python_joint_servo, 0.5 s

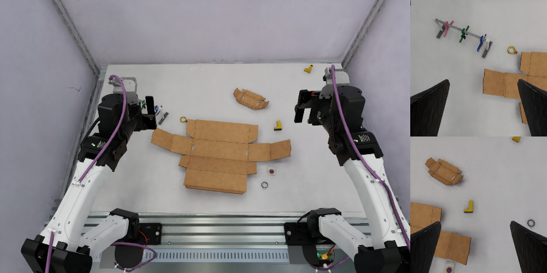R joints 6 56 58 -26 2 3, 324 -275 267, 91 5 -42, 5 -100 -2, 85. L joints -15 56 58 -27 -12 -5, 317 257 261, 90 -3 -43, -4 -100 0, 85. Camera -167 21 946, 50 4 -87, 0 -100 -4
right.servo_j([0.103, 0.985, 1.014, -0.458, 0.031, 0.050])
right.gripper.move(0.085)
left.servo_j([-0.259, 0.984, 1.007, -0.475, -0.202, -0.083])
left.gripper.move(0.085)

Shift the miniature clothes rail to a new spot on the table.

right.servo_j([0.064, 1.012, 1.065, -0.406, 0.005, -0.001])
left.servo_j([-0.223, 1.011, 1.065, -0.410, -0.174, -0.049])
